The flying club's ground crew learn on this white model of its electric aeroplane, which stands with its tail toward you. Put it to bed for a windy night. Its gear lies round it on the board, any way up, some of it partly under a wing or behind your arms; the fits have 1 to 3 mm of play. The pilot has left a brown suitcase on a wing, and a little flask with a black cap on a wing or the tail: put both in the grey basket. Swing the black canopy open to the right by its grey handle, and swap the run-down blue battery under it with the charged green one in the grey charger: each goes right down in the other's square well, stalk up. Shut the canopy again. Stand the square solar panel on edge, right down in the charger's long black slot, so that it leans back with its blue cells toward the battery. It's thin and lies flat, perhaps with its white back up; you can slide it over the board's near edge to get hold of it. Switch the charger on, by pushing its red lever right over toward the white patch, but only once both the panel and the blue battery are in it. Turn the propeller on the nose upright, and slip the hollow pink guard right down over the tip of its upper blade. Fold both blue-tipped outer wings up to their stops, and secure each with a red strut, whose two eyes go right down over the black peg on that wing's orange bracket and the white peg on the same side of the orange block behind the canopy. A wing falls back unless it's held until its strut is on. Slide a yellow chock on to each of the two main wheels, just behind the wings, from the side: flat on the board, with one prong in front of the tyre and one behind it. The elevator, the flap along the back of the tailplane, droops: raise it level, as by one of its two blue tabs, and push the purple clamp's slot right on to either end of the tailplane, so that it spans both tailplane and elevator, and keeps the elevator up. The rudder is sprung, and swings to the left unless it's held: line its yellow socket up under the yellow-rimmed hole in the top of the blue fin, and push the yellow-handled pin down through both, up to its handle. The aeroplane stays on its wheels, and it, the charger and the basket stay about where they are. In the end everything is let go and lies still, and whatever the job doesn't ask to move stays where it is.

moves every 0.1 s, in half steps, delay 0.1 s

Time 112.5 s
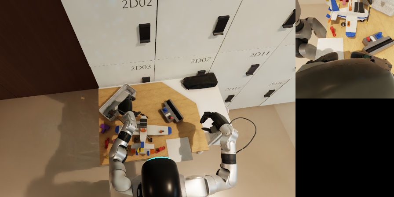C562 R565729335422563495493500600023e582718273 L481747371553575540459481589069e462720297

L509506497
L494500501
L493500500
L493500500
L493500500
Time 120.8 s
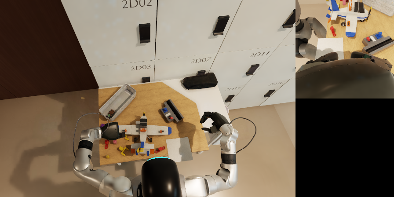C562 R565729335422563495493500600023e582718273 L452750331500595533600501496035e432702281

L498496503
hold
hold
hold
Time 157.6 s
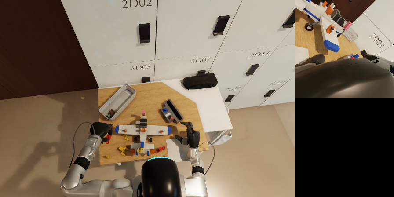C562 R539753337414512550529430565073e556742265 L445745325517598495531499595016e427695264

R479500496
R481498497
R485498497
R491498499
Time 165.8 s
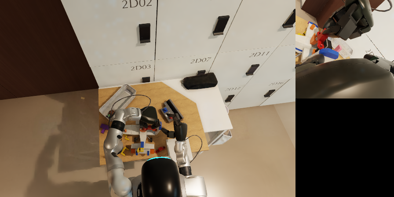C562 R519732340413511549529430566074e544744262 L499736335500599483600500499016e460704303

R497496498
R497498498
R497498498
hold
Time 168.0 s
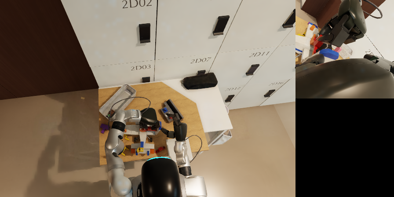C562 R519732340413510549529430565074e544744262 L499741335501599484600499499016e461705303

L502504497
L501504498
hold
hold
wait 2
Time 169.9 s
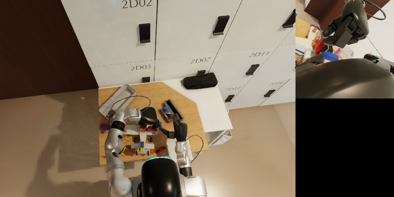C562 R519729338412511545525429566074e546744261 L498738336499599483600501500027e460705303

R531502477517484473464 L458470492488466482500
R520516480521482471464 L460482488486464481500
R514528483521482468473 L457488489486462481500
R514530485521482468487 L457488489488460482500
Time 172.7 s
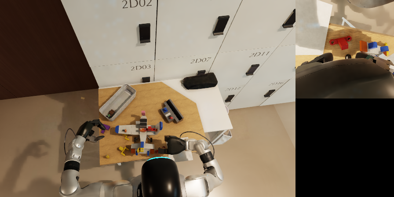C562 R519756312456589510417464457043e572730277 L441730325577564504495500600027e427694260

R511498512512500493500e519478508 L484498499499492502500
R508498510513496492500 L488498500
R503500507515494491500 L489500498
R508502510518494488500 L491500499
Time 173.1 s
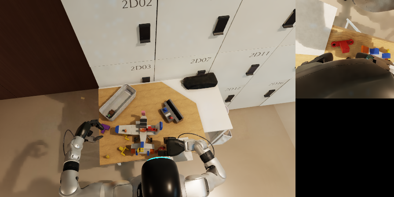C562 R519758311462592512418472451043e574727278 L440730325578563506492501600027e427694259

R508498513513500492500 L491500499
R511494517508504498500e511486505 L493498500
R510490518506506502500e509486504 L496500499
R510488518505506503500 L496500499
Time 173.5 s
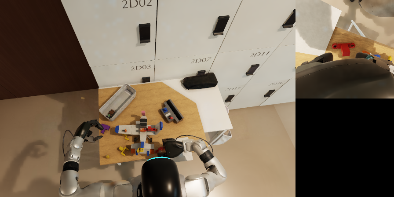C562 R519760310467593515418480446043e574727278 L439730325577563507491500600027e427694259

R505486518504508505500
R507486519504508505500
R508488517504506505500
R505496510
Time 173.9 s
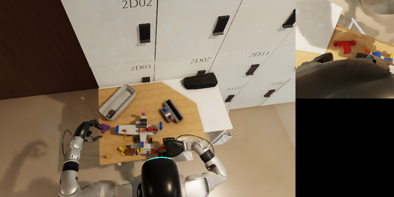C562 R519758311466592516418479447043e575726279 L439730325577563507491500600027e427693259

R504498505
R502500504
hold
hold
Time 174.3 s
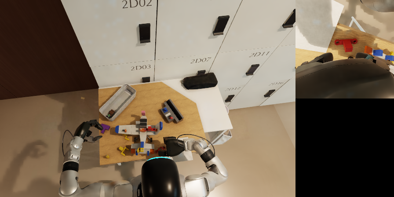C562 R520758312465592517418478448043e575726279 L439730325577563507491501600027e427693259

hold
R482508498
R469514496
R470514495
R482520498
R490524501e498496511
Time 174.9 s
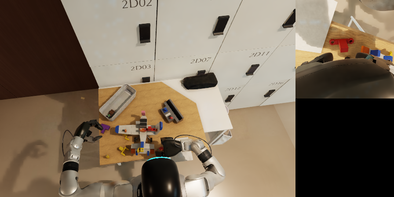C562 R516760312465592518417478448043e573727279 L439730325577563507491501600027e427693259

R492526502e500492512
R494522498
R492520495
R494518498
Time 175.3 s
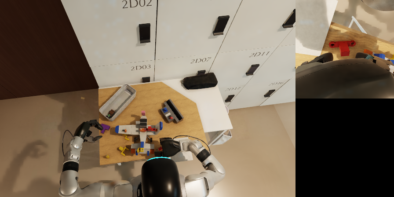C562 R515763312466592518417479448043e573727281 L439730325577563507491501600027e427693259

R494518498
R494518498e501492513
R494512498e503486514
R495508497
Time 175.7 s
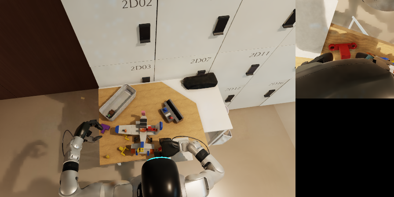C562 R515766313466592519417480448043e572727282 L439730325577563507491501600027e427693259

R494504494
R498502496
R497498498
R497498498500500500460
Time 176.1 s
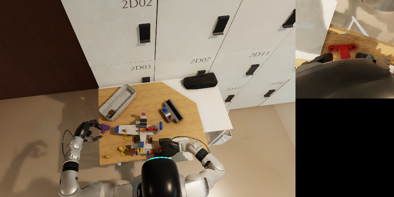C562 R515767313466592518417479448043e572726283 L439730325577563507491501600027e427693259

R498500499500500500460
R498500499500500500472
R499500497500500500487
R499500497500500500487
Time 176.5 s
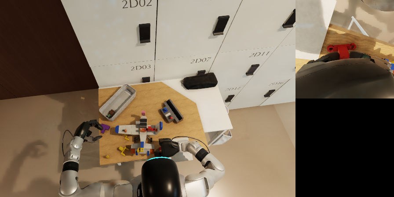C562 R514767313465592518417479448017e572726283 L439730325577563507491501600027e427693259

R498500499500500500487
hold
hold
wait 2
R504482498 L505518503492496490540
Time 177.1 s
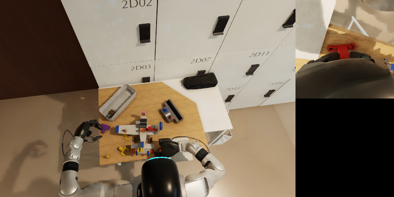C562 R514767313466592518417479448017e573726283 L439730325577563507491501600027e427694259

R506464494 L510536507484492477540
R510448495 L512552508476490470540
R511444498499502504490 L512556508473488468530
R521438501501506510490 L512556508471488467521
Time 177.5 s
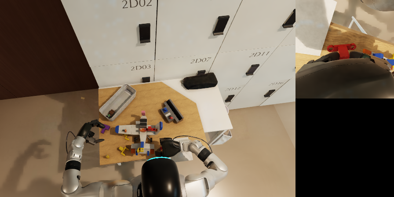C562 R516761312466592518417479448017e575723282 L441736326584554505488511599059e427699261

R526428505501508513490 L515556507471488467514
R531424508503508514490 L513552506473490468510
R526426507503506514490 L513546506478492471508
R520440506503506514490 L511538505482492476506
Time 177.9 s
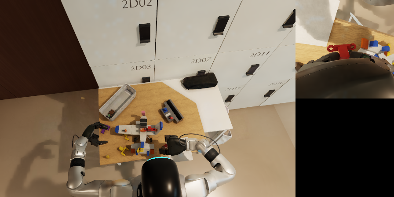C562 R521750313462590520416475452017e580717280 L443745327592538503485528595071e428707266

R516452505502506511490 L511536505483494479505
R513462506502504508490 L511532505483494479500
R513468506503504507490 L513530506484494480500
R509476504 L511524502486496484500
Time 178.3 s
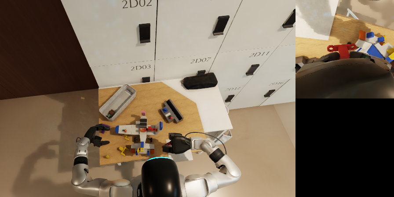C562 R523743313457588522416470454017e583713278 L444751328596528505484539591073e430712269

R505486503 L511520502490498486500
R502490504 L511518502492498487500
R502496504 L511516505492498487500
R502496504 L511516505492500487500
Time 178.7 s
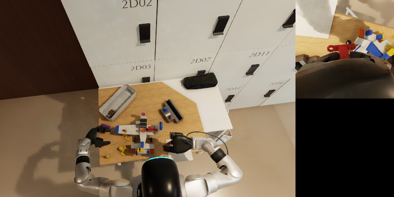C562 R524741313456587522416469455017e584712277 L444754329598521506485546588073e432715271

R502496504 L514516504492500487500
R502496504 L511514502494500491500
R502498504 L509508501496500495500
L509502501
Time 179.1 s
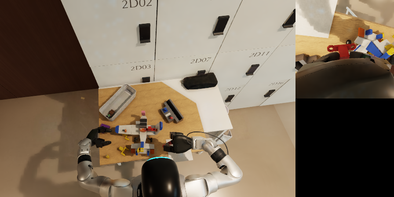C562 R524741313456587522416469455017e584711277 L445757329598516507486550586073e433717273

L511500502
L511500502
L511500502
L509500501
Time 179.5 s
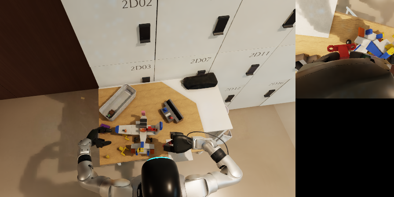C562 R524740314456587523416469455017e584711277 L445757329599515507486550585073e434717273

L506500502
L503500502
hold
hold
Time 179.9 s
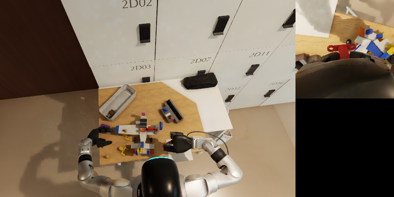C562 R524740314456587523416469455017e584711277 L446757329599515507487551585073e434717274

hold
R488478507498504499490
R474458514499508497490
R450430522497516498490
R433420526495520497490
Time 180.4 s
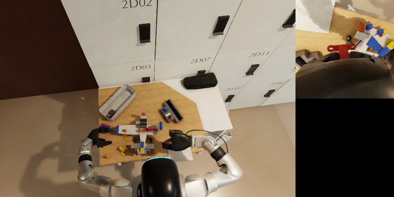C562 R522736316459588525414472458017e583711280 L446757329599515507487551585073e434717274

R424438529493522496490
R424468529490524493490
R431488529490524493490
R432500532491526492490
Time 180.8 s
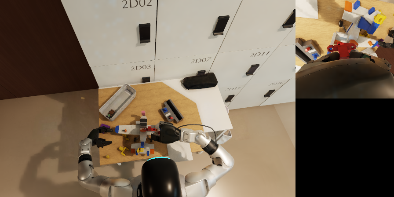C562 R509725322466589530408475469017e577712290 L446757329599515507487551585073e434717274

R432510535494526491490
R433516537494526491490
R461514527498518492490
R469520523498514492490
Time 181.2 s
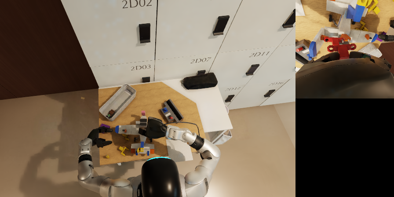C562 R497726328473592530404477482017e566716298 L446757329599515507487551585073e434717274

R473524520499514494490
R466524519501512496490
R472520518502510497490
R477514514502508497490
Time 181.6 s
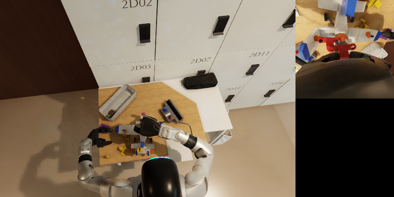C562 R492730331478593530402481490017e560718301 L446757329599515507487551585073e434717274

R481510511501506498490
R483508508
R484506506501504498490
R482506505
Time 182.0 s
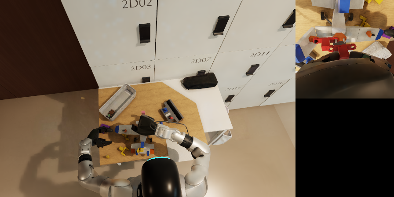C562 R489733333481593530402482494017e557719301 L446757329599515507487551585073e434717274

R482506505503504499490
R483504504
R487502501
R493498500
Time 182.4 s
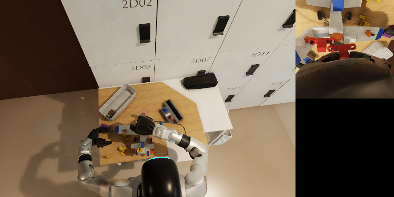C562 R487735334482593531402483496017e555720302 L446757329599515507487551585073e434717274

R494496498
R492494497
R492494497
R494494498
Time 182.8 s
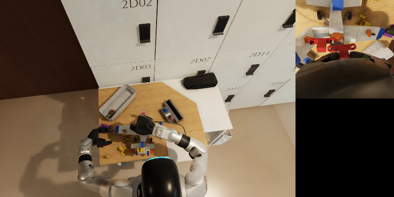C562 R487735334483593531402483497017e555720302 L446757329599515507487551585073e434717274

R497496498
R497498498
hold
hold
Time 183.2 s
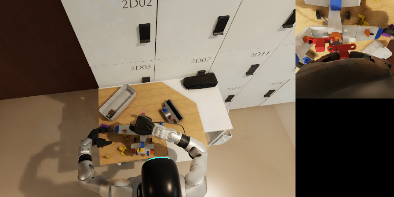C562 R487734334482593532402483496017e554720302 L446757329599515507487551585073e434717274

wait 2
L521504501
L540508505
L550504504
L547496504
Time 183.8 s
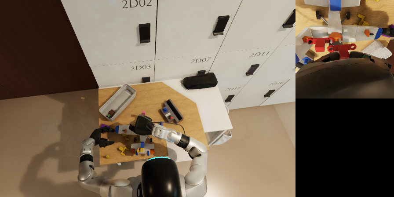C562 R486734334482593532402483496017e554720302 L450758330599515506487550586073e434718273

L529476502
L512456500
L503446499
L507444500
